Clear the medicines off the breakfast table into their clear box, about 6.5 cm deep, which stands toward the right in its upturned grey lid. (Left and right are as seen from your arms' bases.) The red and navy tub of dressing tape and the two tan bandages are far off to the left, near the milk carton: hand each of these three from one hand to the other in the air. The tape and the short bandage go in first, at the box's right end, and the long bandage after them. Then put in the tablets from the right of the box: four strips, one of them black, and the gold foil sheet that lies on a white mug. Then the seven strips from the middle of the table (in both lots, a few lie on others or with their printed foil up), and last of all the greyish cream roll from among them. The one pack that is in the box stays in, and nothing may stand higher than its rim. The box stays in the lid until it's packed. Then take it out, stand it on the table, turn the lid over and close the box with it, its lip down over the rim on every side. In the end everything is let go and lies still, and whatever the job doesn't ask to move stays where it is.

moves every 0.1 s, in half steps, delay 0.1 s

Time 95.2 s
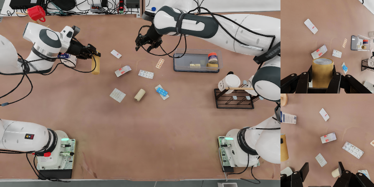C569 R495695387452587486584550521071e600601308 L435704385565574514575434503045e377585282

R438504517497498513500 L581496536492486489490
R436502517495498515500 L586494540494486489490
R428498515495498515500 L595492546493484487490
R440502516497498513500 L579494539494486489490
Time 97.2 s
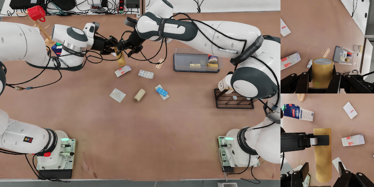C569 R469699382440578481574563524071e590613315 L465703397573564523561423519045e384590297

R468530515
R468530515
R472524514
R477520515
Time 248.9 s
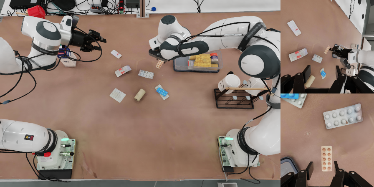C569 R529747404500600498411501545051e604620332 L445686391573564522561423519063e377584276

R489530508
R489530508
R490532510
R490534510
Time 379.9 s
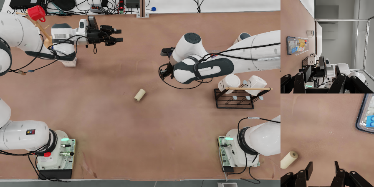C569 R534729361484599498596516522054e614592301 L471680402600500504500400500061e375599315

R432516487502534491500
R427518480500536492500
R424518477500538490500
R435516483500534490500
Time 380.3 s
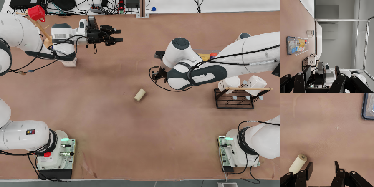C569 R523730356487599500599513504054e609594301 L471680402600500504500400500061e375599315

R429516480500534490500
R422516479500538490500
R434516485502534489500
R427518482502534489500
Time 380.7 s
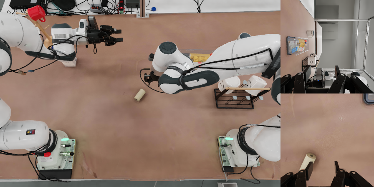C569 R513730351491600499599509486054e603597302 L471680402600500504500400500061e375599315

R429518484502534489500
R434518485502532491500
R450516496503524493500
R457516501503520493500
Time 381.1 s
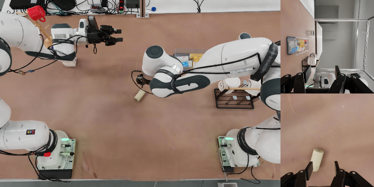C569 R504731346495600499596504471054e597600302 L471680402600500504500400500061e375599315

R466516503505520493500
R466514503505518493500
R468514503505516493500
R472514502505514495500
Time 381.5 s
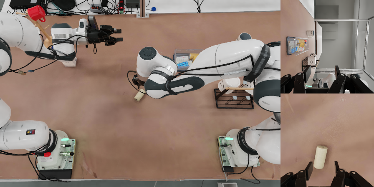C569 R499731344497600498593502462054e594602302 L471680402600500504500400500061e375599315

R475514505505512495500
R476516505507512494500
R476514505507512494500
R478514504507512494500
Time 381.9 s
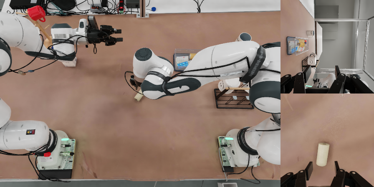C569 R496732342498600497591501458054e592604302 L471680402600500504500400500061e375599315

R483514508505508495500
R490514510505506497500
R493514514507504496500
R495512513507504496500
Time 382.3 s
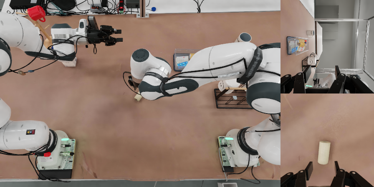C569 R494732341499600497589500455054e590605302 L471680402600500504500400500061e375599315

R495512513507504496500
R494512511507502496500
R496512509
R495510505
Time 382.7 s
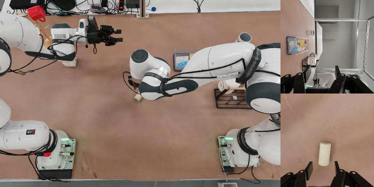C569 R494733343500600499589500454054e590605303 L471680402600500504500400500061e375599315

R497504505
hold
hold
R502496500
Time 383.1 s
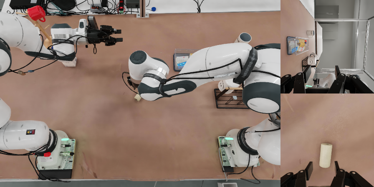C569 R493734343500600500589500454054e589606303 L471680402600500504500400500061e375599315

R504498497
R504498497
R504498497
R504498497
R504498497
R504498497
R504498497
R504498499
R504498499
R504498499
R504498499
R504498499
R504498499
R504524499500508500512
R504548499500518500512
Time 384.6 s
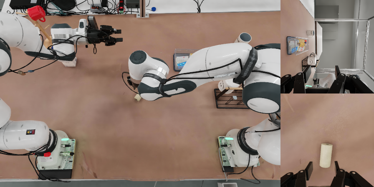C569 R493734343500600500589500454054e589606303 L471680402600500504500400500061e375599315

R504568499500522500512
R496580501500520502500
R488572502501514504500
R484564503501510504500
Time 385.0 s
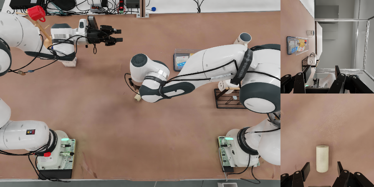C569 R495739343502600500584498447066e587607304 L471680402600500504500400500061e375599315

R485554505501506504500
R485546507
R483534508
R483532508
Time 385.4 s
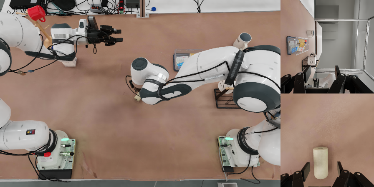C569 R496746342502600499583498444066e585610305 L471680402600500504500400500061e375599315

R483532508
R483534508
R483536508
R483538508
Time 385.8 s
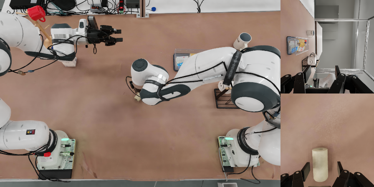C569 R496749342502600499583498444066e584612306 L471680402600500504500400500061e375599315

R481532508
R482526510
R482520510
R480516510
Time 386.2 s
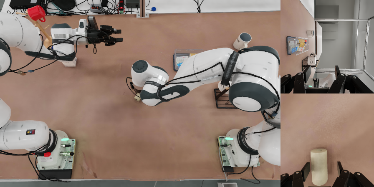C569 R496751342502600499582498444066e583613306 L471680402600500504500400500061e375599315

R480516510
R480516510
R483516508
R487512507
